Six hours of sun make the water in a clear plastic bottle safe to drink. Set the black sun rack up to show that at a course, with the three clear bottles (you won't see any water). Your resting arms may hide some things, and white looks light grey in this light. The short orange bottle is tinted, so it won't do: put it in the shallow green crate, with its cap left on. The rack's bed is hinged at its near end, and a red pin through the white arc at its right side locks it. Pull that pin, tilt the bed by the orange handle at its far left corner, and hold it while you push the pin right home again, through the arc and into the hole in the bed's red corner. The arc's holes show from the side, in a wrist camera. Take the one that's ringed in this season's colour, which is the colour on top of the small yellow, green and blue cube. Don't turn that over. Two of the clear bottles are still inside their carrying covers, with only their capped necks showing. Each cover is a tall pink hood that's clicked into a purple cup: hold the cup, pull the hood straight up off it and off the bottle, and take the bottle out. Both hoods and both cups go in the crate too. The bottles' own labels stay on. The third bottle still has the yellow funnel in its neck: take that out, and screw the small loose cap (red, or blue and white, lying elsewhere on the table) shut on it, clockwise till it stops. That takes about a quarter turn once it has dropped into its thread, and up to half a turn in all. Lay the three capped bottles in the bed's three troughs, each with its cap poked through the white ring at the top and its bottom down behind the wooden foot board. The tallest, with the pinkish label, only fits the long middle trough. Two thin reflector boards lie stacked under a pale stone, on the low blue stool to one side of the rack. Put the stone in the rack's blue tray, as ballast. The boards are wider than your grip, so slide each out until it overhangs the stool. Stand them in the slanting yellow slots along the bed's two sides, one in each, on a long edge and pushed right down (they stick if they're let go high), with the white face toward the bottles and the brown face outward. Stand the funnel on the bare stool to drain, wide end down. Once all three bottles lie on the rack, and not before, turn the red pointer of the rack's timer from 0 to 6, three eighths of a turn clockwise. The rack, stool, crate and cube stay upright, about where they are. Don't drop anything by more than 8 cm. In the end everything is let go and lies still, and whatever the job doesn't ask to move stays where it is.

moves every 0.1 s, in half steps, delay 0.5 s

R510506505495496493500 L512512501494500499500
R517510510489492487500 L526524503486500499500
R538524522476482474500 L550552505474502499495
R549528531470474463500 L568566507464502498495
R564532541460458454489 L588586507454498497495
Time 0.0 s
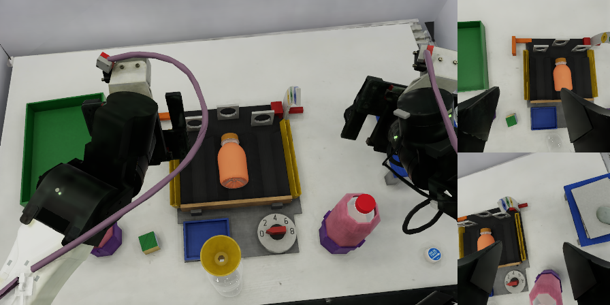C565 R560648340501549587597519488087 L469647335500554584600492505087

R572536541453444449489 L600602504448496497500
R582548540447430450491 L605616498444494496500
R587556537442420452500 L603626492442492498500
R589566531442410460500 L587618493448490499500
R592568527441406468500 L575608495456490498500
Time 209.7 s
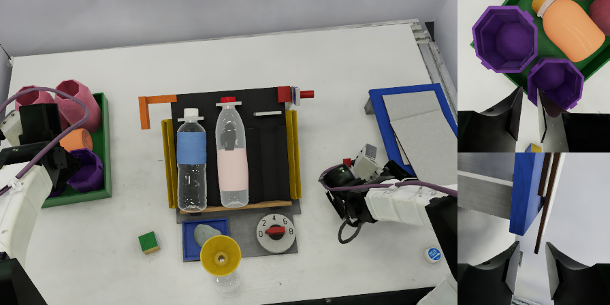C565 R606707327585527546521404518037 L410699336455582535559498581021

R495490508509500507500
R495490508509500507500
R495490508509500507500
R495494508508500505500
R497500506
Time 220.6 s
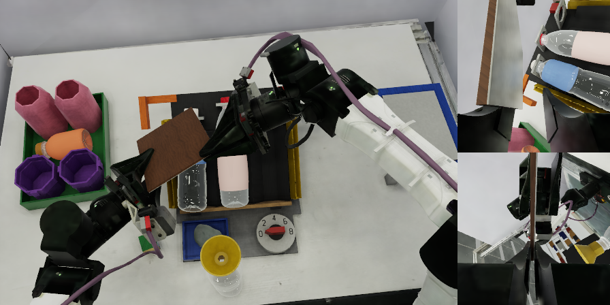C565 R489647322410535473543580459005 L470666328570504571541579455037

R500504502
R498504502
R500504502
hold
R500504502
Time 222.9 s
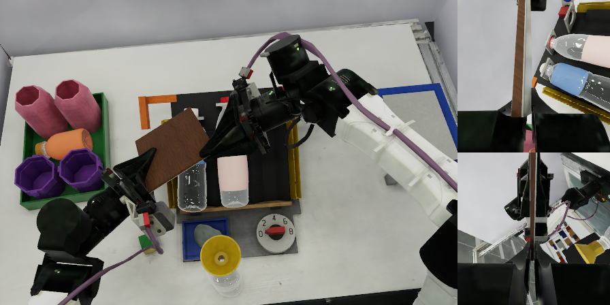C565 R489647322410534473543581460005 L469662330569500572543581459005

hold
hold
R500500502500500500526
R500500502500500500526
R500500502500500500522
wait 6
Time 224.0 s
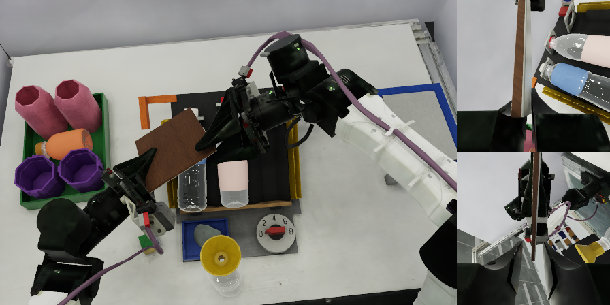C565 R489647322410534473543581460029 L469662330569500572543581459005

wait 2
R518490498
R538480500500502498500
R560466498
R579450496
R591436491506500505500 L490496497492498497496
R600426484511498507500 L482492494483498492496
R621446498526502501500 L469478493469492487496
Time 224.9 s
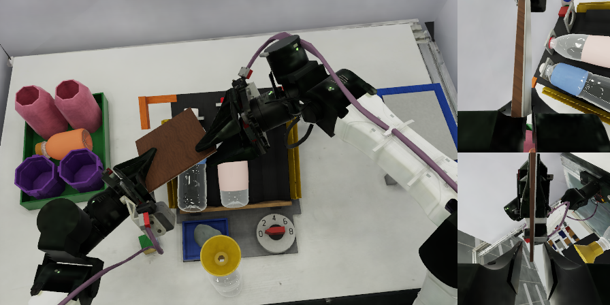C565 R490648322411535472544580459029 L470662330569500572543581459005

R637474516539506492500 L459454492462488480496
R649506533550508483470 L455442489452482477496
R654532543559510474470 L455452484440480474496
R652548549562508466482 L460486478422478472496
R649556555564506462500 L460514476410474471496
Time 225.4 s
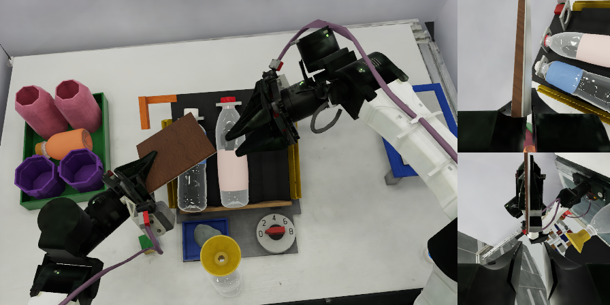C565 R503646327411539477545579458029 L469664329569504572544577454005

R649556561567502456500 L463536472400472470496
R648556569567502454500 L465548468394468469496
R650558569561500450500 L468552463394464469496
R650560573557500447500 L470550459394460471496
R651564577552500443500 L470548455396456474496
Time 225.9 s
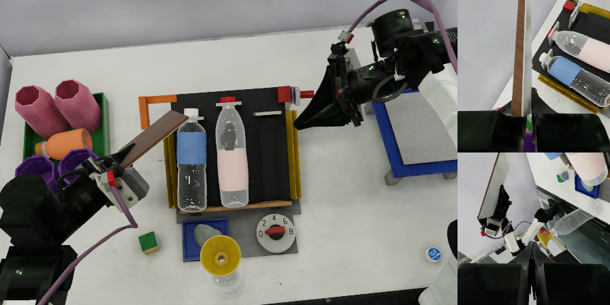C565 R531652339415552498551582474000 L461653328562516577558556441005

R655568584550500443500 L470544455398454478496
R658570590546502440500 L474546455401450482496
R661568594546502440500 L478546456403450486496
R661566594542504438500 L485552464411452489496
R661566594540504438500 L493554473420456494496
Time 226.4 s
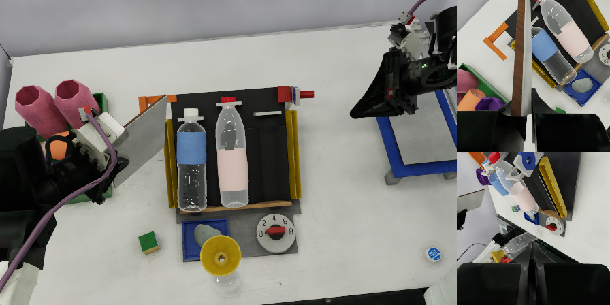C565 R562664353434571524573568499000 L456660326553554565577502436005

R663570595536506437500 L503558488442466496496
R665570595536506437500 L512554499464476498496
R662572592534508439500 L517538510484486498496
R658570590534508441500 L517530516494492499496
R629570575529508453500 L514528521
